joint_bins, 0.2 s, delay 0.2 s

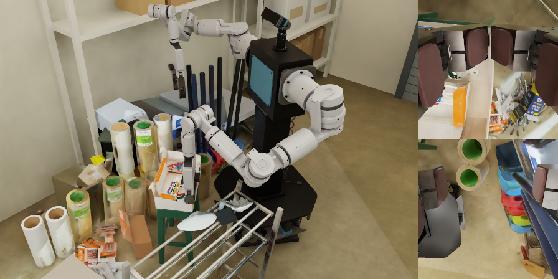R joints -16 37 53 -106 94 131 51, 351 -442 731, -4 2 -100, -4 -100 -2, 101. L joints 13 78 147 81 105 113 140, 494 187 502, -4 -10 -99, 41 90 -11, 13. Camera 882 1464 1756, -29 -77 -56, -94 35 0

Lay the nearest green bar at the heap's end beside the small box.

128 128 128 128 128 128 128 255 127 131 123 127 129 133 128 31
